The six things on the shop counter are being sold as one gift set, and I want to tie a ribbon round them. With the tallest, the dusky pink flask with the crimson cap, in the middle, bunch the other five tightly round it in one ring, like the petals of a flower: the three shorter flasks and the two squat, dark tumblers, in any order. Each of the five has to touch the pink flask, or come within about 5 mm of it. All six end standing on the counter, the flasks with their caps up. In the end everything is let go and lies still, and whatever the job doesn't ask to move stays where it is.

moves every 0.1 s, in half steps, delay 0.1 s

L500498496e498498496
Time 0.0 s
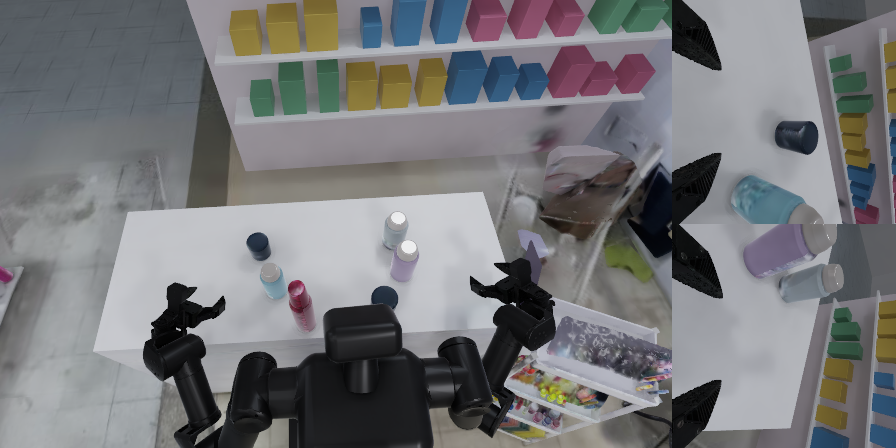C559 R609800386463557573590500545095e585793280 L391805373526560576595500468095e417787258

L501492488502504504500e493490482
L502484476501508508500e486478461
L506476464501510512500e479464445
L517468457503514514500e474452430
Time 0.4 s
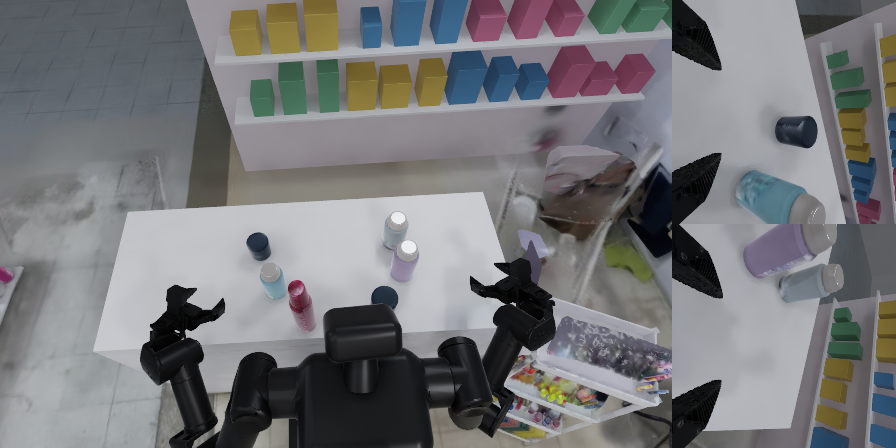C559 R609800386463557573590500545095e585793280 L392802370527559576593503464095e415784253

L531462452503520514500e471438422
L545458451501524514500e467424422
L565454452501526512500e465410426
L585454453501530510500e464400432
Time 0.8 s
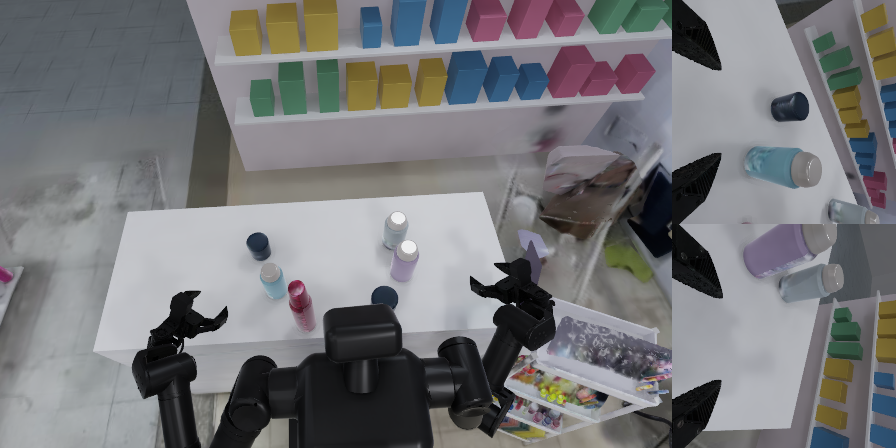C559 R609800386463557573590500545095e585793280 L401793361534559573586512450095e409771238

L603458454500534506500e464394444
L617460455496534500500e463392458
L625464452494534494500e466394470
L627468452495532492500e469398480
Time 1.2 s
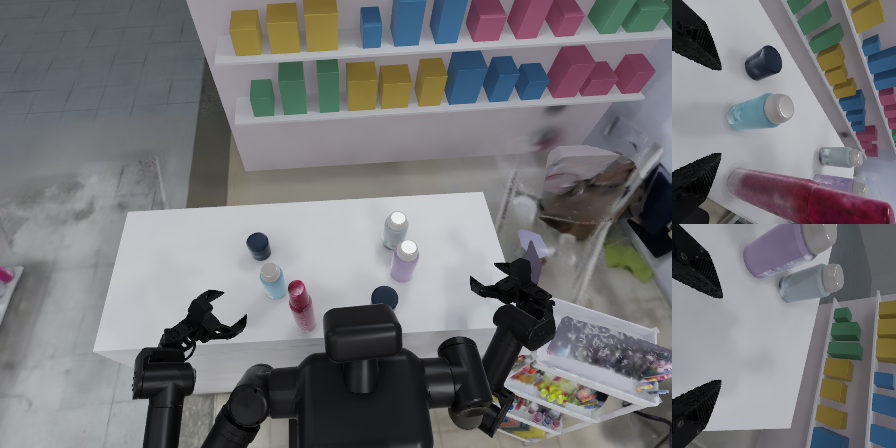C559 R609800386463557573590500545095e585793280 L424782353550558564572513432095e402751228

L621474452493526490500e473408490
L611476453491524487500e476420498
L591480460493520488500e480436505
L566486468495514490500e486452505
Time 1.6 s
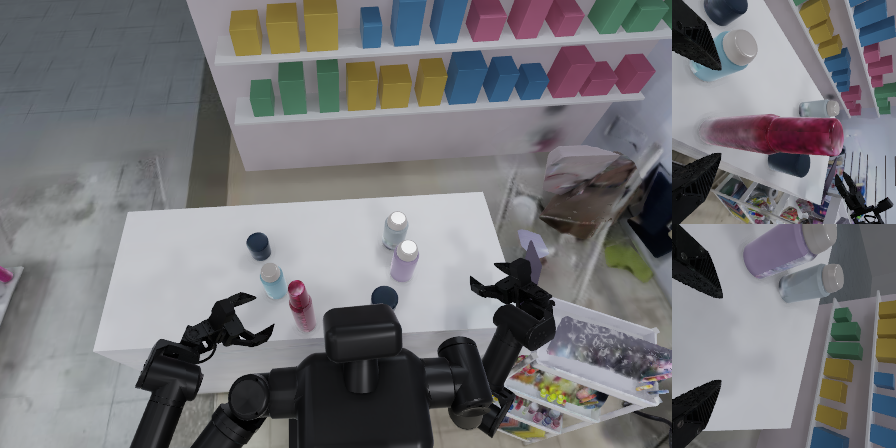C559 R609800386463557573590500545095e585793280 L448775344566554551559504419095e397734226

L539494478494508494500e492472503
L517500491e496488504
L504500498
hold
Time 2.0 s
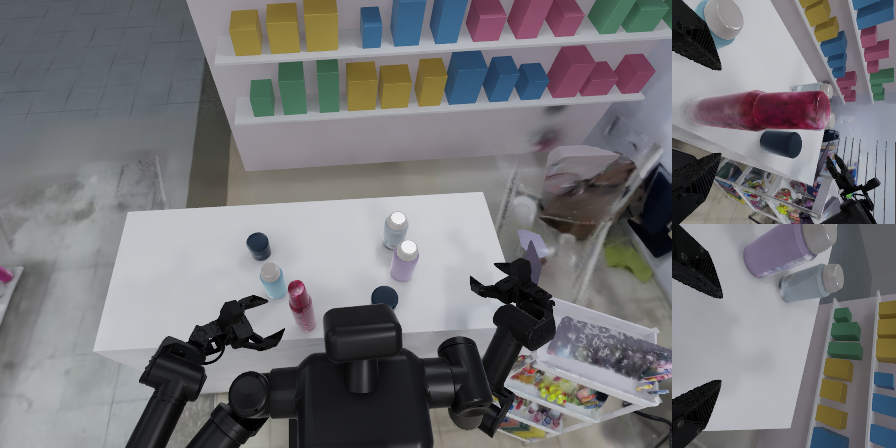C559 R609800386463557573590500545095e585793280 L455774341571553546555500416095e394729227

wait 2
L515508511
L531514522
L541516521
L541516521
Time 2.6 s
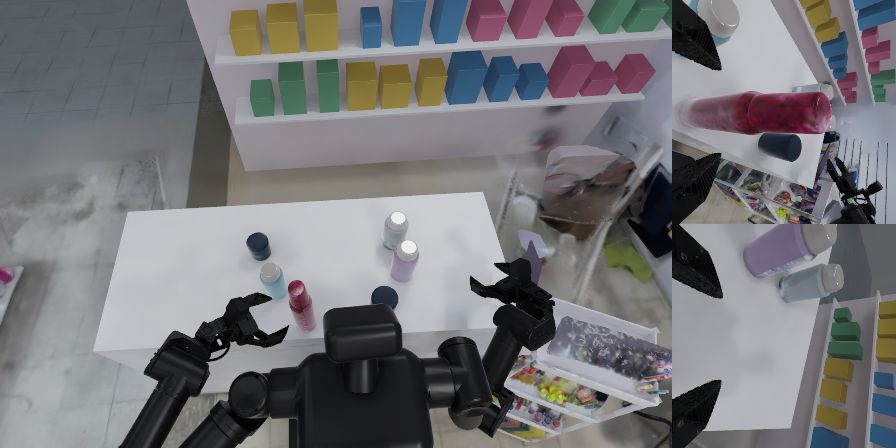C559 R609800386463557573590500545095e585793280 L458776344570553547555500417095e390729232

L541516521
L541516521
L535516518
L529514516e473490550
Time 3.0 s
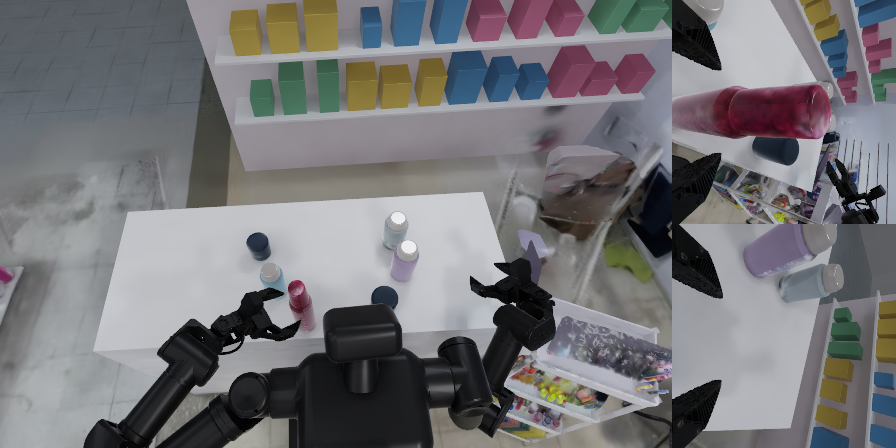C559 R609800386463557573590500545095e585793280 L466779349571553547555500416095e383730243

L523512513e479490541
L519510509
L510506505500500500460
L502502502500500500460
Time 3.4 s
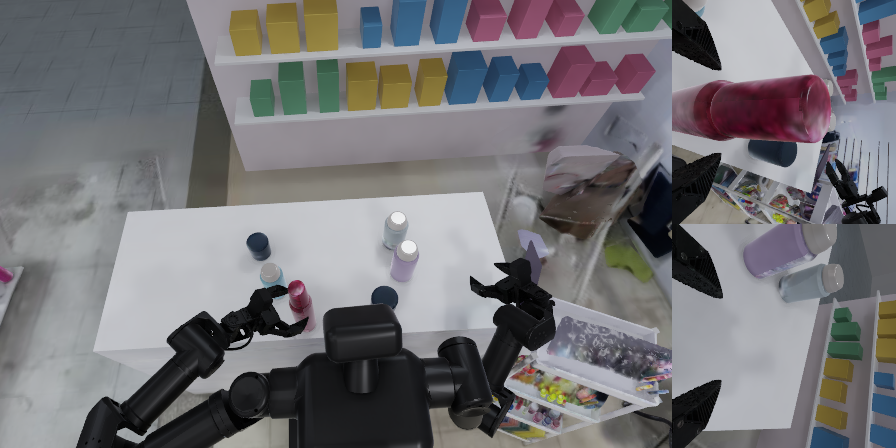C559 R609800386463557573590500545095e585793280 L471781351571553546555500416093e379729251

L498500502500500500460
L498500502500500500460
L498500502500500500460
L498500502500498500460
